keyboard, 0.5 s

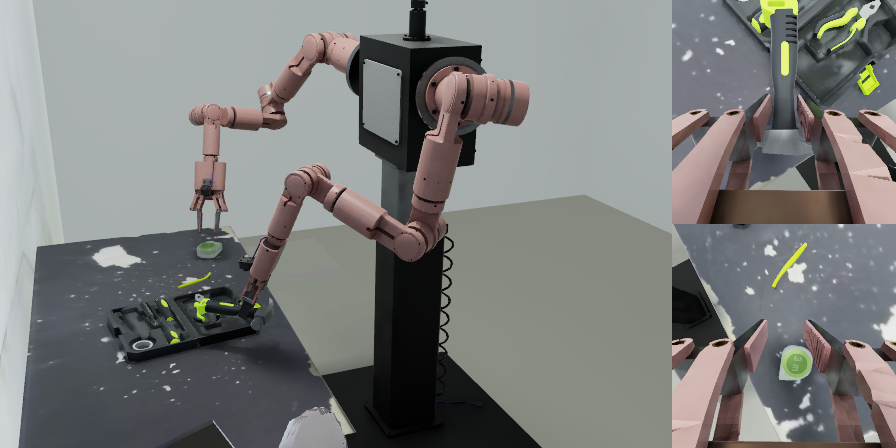R -364 741 1994, -3 94 -35, -99 0 11, 41. L -198 746 1496, -37 92 15, 25 -5 97, 30. Base. Camera 850, 0 34 94, 100 0 0

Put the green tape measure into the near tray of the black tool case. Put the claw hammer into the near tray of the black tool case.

R> a20 f31 w65 e3 z40 L> x30
